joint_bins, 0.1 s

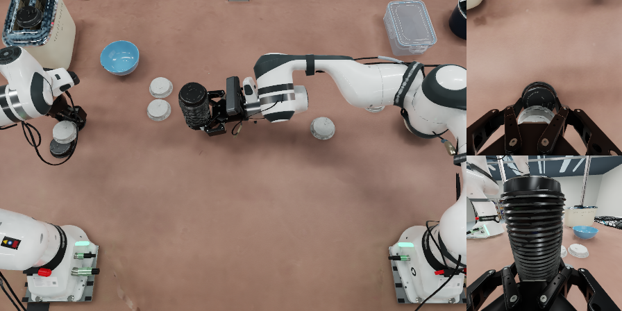R joints -6 95 79 -99 56 186 -151, 409 151 80, -1 97 -26, 100 1 -1, 84. L joints -15 15 18 -149 -13 162 25, 426 579 11, 0 0 -100, -16 -99 0, 74. Camera -97 15 1034, 36 1 -93, 0 -100 -1

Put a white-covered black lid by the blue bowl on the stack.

128 128 128 128 128 128 128 210 126 127 130 133 131 123 124 98
